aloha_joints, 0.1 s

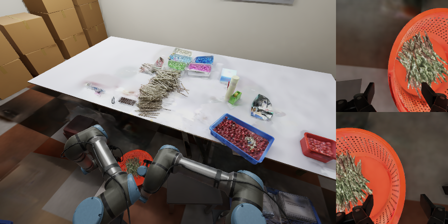R joints -24 -189 -66 -8 69 77, 479 195 191, 40 -6 -91, -22 -98 -3, 88. L joints -50 -184 -74 -16 75 52, 570 528 184, 12 -26 -96, -21 -95 23, 88. Camera -109 -2 1603, 70 2 -72, 4 -100 0
[-0.866, -3.220, -1.294, -0.280, 1.317, 0.912, 1.00, -0.420, -3.291, -1.157, -0.137, 1.198, 1.349, 1.00]

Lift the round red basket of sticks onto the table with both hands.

[-0.868, -3.225, -1.291, -0.277, 1.316, 0.909, 0.77, -0.421, -3.300, -1.143, -0.141, 1.198, 1.346, 0.78]
